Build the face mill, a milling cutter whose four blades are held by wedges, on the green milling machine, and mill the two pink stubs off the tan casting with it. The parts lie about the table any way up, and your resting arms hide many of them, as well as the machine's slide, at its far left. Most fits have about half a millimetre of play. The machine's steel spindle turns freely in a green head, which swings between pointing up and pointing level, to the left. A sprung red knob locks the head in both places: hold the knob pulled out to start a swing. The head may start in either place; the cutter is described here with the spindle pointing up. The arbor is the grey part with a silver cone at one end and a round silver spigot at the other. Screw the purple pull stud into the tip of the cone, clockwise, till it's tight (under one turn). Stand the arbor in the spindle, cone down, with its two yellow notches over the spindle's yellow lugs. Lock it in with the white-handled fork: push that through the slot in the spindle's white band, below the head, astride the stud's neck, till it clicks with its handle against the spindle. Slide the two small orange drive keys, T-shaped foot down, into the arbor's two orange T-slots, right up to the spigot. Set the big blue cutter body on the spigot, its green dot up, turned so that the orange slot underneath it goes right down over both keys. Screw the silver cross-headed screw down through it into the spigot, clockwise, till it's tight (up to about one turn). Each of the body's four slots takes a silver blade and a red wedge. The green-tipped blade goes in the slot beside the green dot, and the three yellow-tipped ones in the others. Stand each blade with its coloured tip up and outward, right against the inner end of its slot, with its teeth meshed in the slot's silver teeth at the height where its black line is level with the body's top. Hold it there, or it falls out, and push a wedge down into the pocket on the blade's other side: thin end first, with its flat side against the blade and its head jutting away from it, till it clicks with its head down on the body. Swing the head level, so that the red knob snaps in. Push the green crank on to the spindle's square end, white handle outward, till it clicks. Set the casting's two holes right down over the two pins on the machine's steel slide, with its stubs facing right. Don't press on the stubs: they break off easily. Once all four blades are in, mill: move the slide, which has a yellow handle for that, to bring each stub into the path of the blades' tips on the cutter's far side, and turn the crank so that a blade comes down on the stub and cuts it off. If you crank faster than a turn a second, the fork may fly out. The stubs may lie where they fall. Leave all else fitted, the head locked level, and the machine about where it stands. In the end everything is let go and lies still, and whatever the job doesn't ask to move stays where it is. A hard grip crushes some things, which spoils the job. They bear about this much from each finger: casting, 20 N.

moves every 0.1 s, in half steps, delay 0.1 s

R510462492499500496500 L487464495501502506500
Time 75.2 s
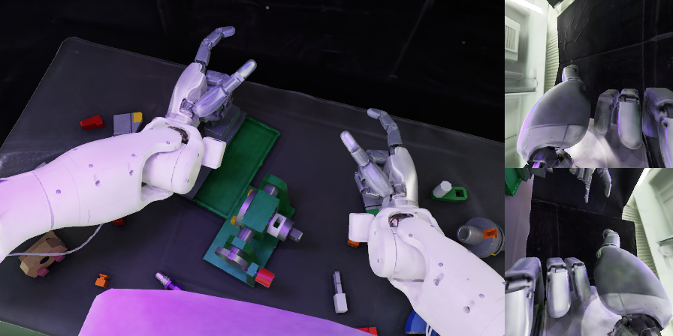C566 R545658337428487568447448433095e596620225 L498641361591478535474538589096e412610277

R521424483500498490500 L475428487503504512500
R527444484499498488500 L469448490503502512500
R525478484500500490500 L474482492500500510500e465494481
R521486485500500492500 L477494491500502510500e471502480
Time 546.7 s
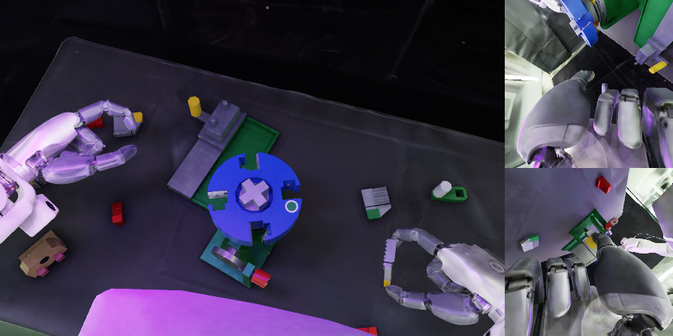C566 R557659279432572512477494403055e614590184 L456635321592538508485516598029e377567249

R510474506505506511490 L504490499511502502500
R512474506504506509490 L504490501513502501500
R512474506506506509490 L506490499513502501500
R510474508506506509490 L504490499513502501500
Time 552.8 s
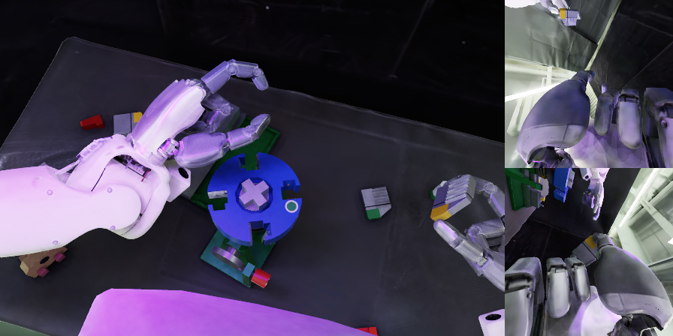C566 R564627291410503544457465416055e613590180 L504611321598516512494467594029e391589269

R497496503498500509490 L525492490507504505500
R497496505498502511490 L527490492507506505500
R497496505498502511490 L525490492507506505500e510512506
R497496503497500507490 L517494494505504503500e504518501
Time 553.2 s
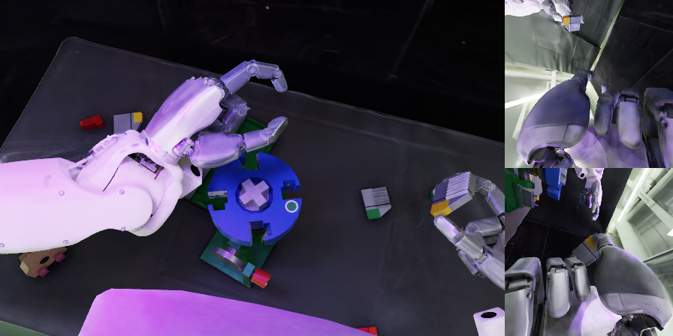C566 R564626292411498545459461417055e614590181 L509609319598518510498462593029e393588271

R497496503497500507490 L518502496503502503500
R497496503498500509490 L525500494505502505500
R495496503498500511490 L527498494505502505500
R495498505498500511490 L528498496505502505500
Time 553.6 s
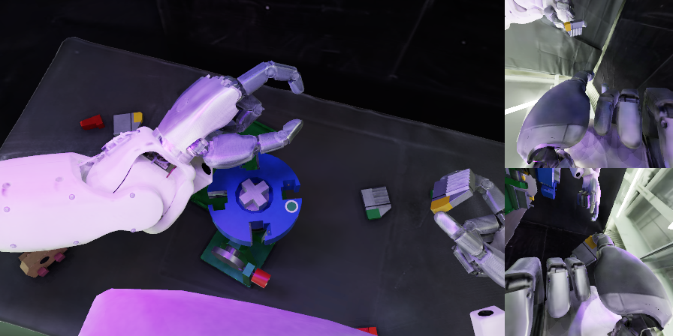C566 R563625293411492546462457418055e614590182 L514608318597521508501458591029e395591273

R495498503496500511490 L528498496507504505500e514518507
R495496503496500511490 L528498496507504505500e513524505
R493498504498500511490 L528502496503502503500
R496500501 L518498496
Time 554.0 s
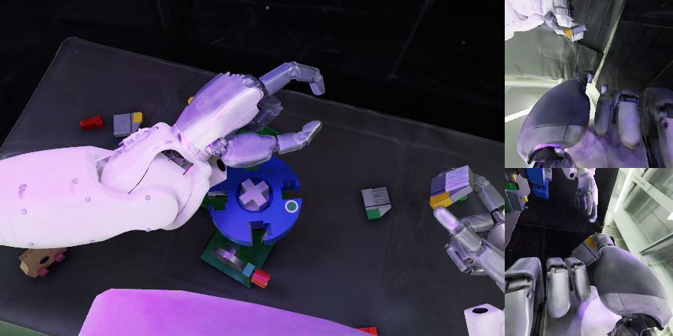C566 R562624294412486546465452419055e614590184 L520608317597524507505454589029e399593275

R491496506496500517490 L505500497
R485488514490500531490 L500500500
R478488513489496533490 Le497516495
R478488513491496533490 Le496520493
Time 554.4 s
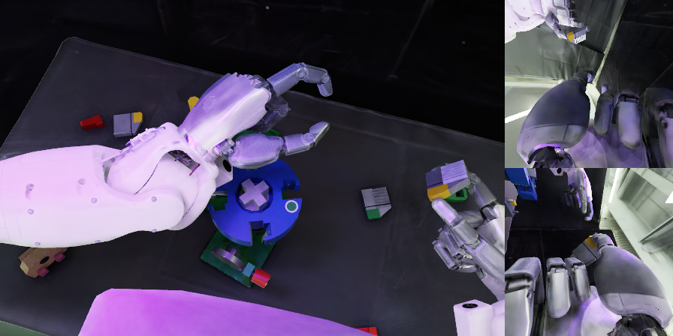C566 R560623296416474547474443422055e614591187 L521607317597525507505453588029e400593276

R486492509495498522490 L498504500
R485494507494496520490
R480490513492496526490
R484490510495496522490
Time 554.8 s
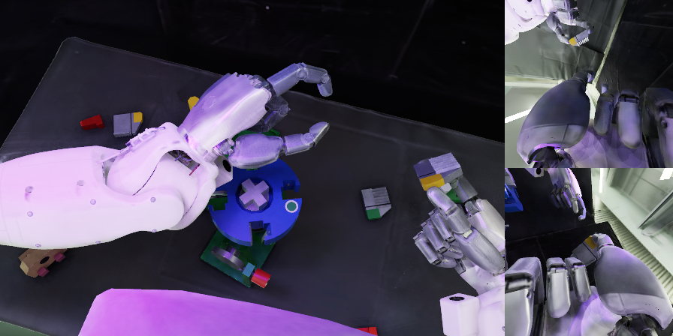C566 R557621298420462547486436425055e614591191 L521608317597525507505454588029e399595275

R481490508495496522490
R480490511494496526490e498516517 Le496520493
R480490511495494522490e497518513 Le496522493
R480496511491494523490
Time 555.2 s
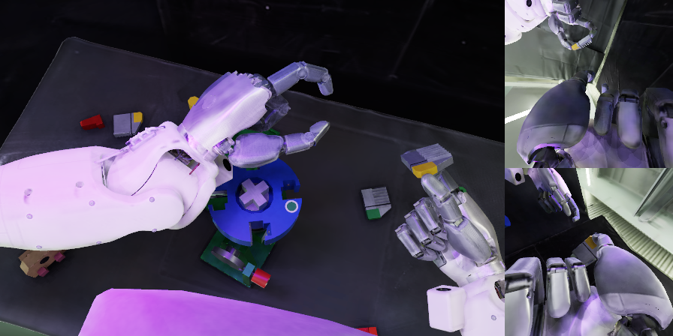C566 R552618301428449547502431428055e614594196 L521607317597525507505454588029e399597274

R478492511491494525490
R478490511493494522490
R480490511493494522490
R478492511491494523490
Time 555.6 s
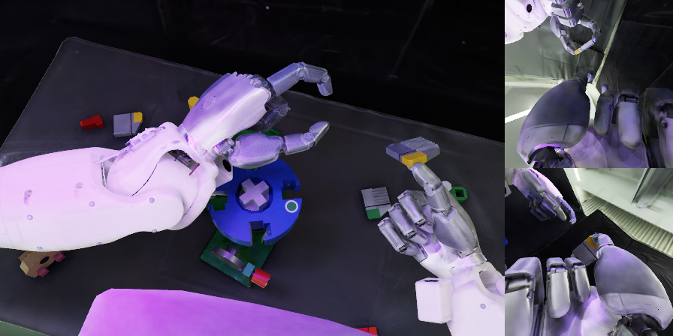C566 R548617303436440547518428433055e613596200 L521607317597525507505454588029e399598274

R476492512491494523490
R476490512493492522490 Le499516494
R476492512490492521490 Le499516494
R476492512490492521490
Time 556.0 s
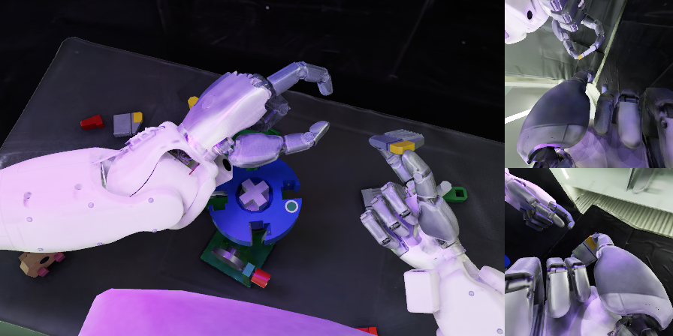C566 R544615306444433549533428439055e612597205 L521607317597525507505453588029e399599273

R485494505495496513490
R487496505494496512490e495514505
R482496510491496516490e494516510
R480498511491494516490
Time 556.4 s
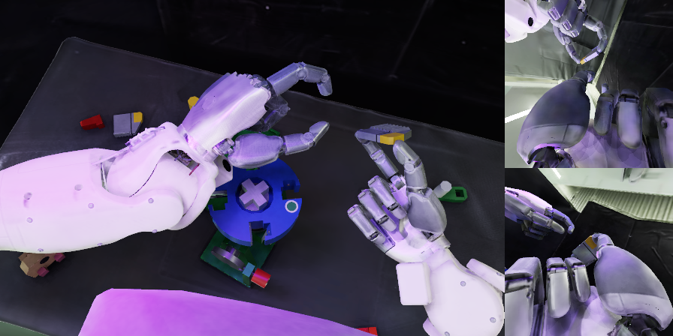C566 R540613308451429551544429445055e611599207 L521607317597525507505454588029e399599273

R483496508493494514490
R485496507492496512490
R485498507492496512490 Le499514494
R487498507494496512490 Le499514494
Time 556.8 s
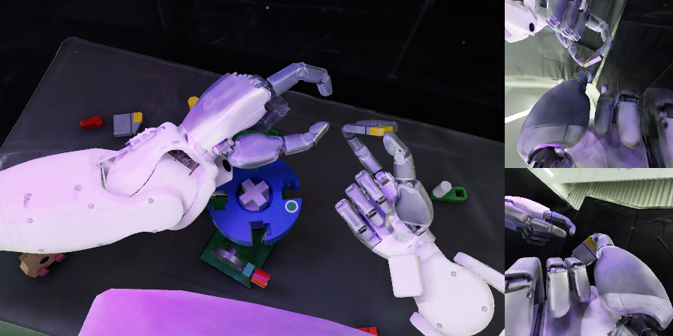C566 R537613310456428553553431451055e610601210 L521607317597525507505454588029e399600273

R487498507494496510490
R489498507494498508490
R491498506495498507490
R493500504497498507490
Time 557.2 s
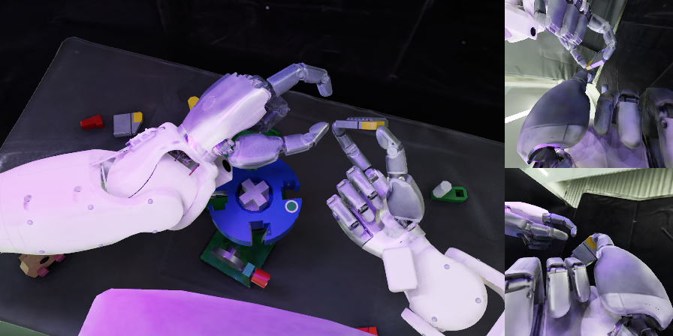C566 R534612311460427556559433455055e610601212 L521607317597525507505454588029e398601272

R493500504497498505490
R493500504495498505490
R493500504495498505490
R493500504497498505490
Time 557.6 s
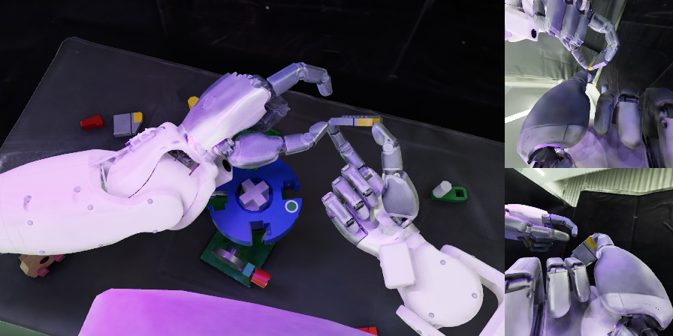C566 R533612312463427557562435457055e609602213 L521607317597525507505454588029e398601272

R493500504497498505490
R493498504497498505490
R495498503497498505490 Le499510496
R495500503495498505490 Le499512496
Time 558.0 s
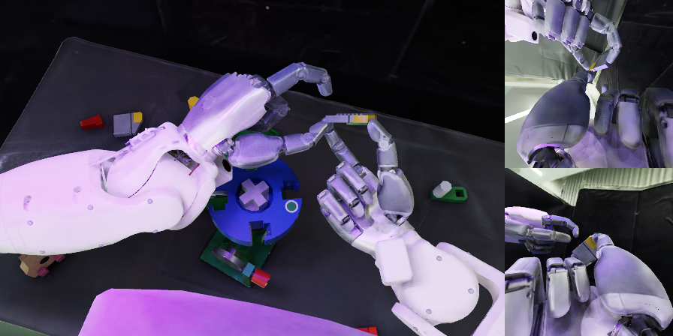C566 R532612313465427559566436460055e609602215 L521607317597525507505454588029e398602272

R493500504495498505490
R493500504
R495500503497498505490
R495500503495498505490
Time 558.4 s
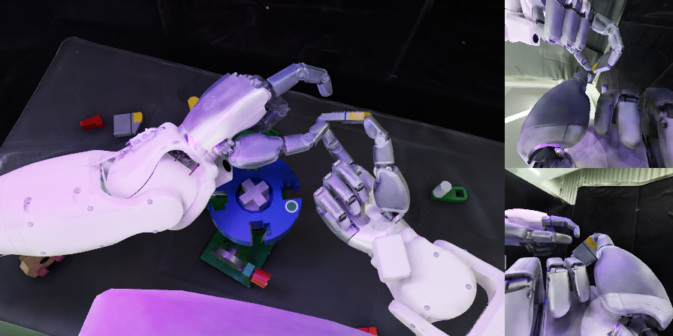C566 R531612314466428560568437462055e608603216 L521608317597525507505454588029e398603272

R494500501
hold
hold
hold
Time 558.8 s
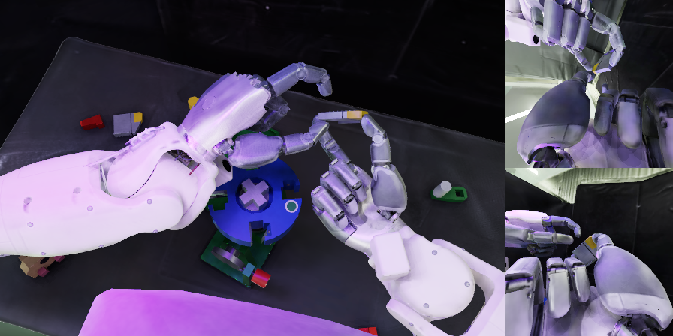C566 R530612314467428561570438464055e608603216 L521607317597525507505454588029e399603272

hold
L508504498
L514506499498498500500
L514506499
L512504497498498498500
L510502498498496498500
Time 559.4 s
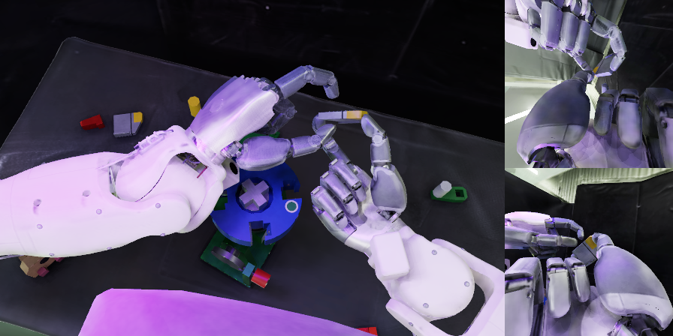C566 R530612314467428561570438464055e608603216 L523609316597525508504455589029e400604273

L510504498
L508502498498500500500
L506502501
L507502503
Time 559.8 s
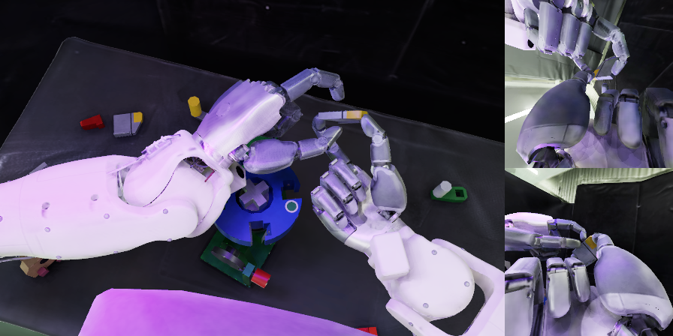C566 R530612314467428561570438464055e608603216 L525609316596525509503456590029e402605274

L508502500
L508500500e506514499
L506500501e505514497
L506504501
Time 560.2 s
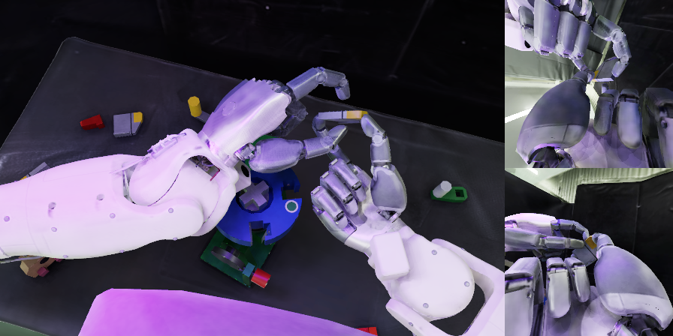C566 R530612314467428561570438464055e608603216 L527609316596525509503456590029e403606274

L506502501
L506502501
L504500501
L506500499
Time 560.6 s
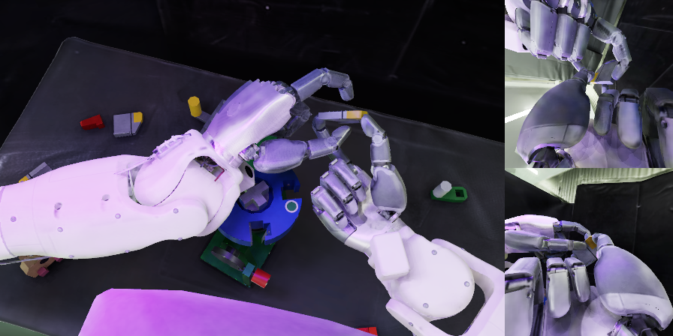C566 R530612314467428561570438464055e608603216 L528610317596525509503456590029e404607274

L506502501
L506502501
L504500501
L502500500500498500471
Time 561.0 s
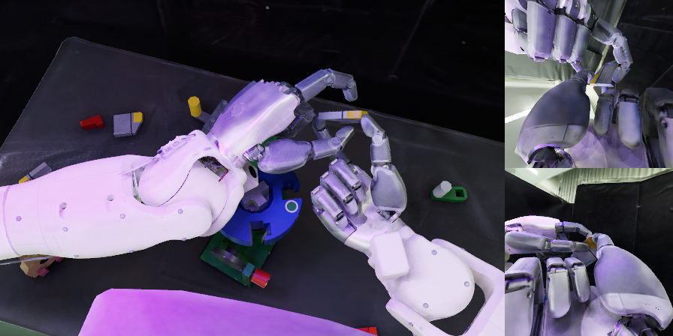C566 R530612314467428561570438464055e608603216 L529610317596525509503456590029e405607275

L500500500500500500471
L500498500500500500495
L500498500500500500495
L500500500500500500495
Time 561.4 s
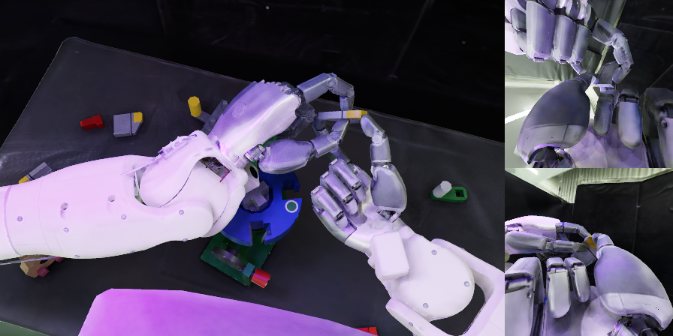C566 R530612314467428561570438464055e608603216 L530610317596525509503456590007e406608275

hold
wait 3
R500500500500500500525
R500500500500500500525
R500500500500500500519
